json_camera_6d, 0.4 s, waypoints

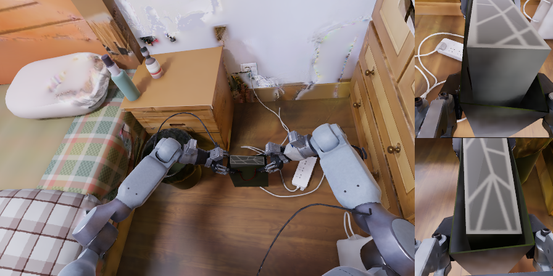R 197 112 945, -65 37 67, 7 -84 54, 48. L 132 114 956, 95 22 22, -7 84 -53, 51. Camera 1186, -26 -53 -81
{"right": {"position": [0.197, 0.112, 0.945], "rotation": [-0.761, -0.394, -0.516, 0.071, -0.841, 0.537], "gripper": 0.048}, "left": {"position": [0.132, 0.114, 0.956], "rotation": [0.306, -0.491, -0.816, -0.074, 0.842, -0.535], "gripper": 0.051}}

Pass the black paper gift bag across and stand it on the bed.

{"right": {"position": [0.198, 0.111, 0.944], "rotation": [-0.766, -0.389, -0.512, 0.070, -0.842, 0.535], "gripper": 0.088}, "left": {"position": [0.132, 0.116, 0.957], "rotation": [0.309, -0.495, -0.812, -0.075, 0.839, -0.540], "gripper": 0.009}}
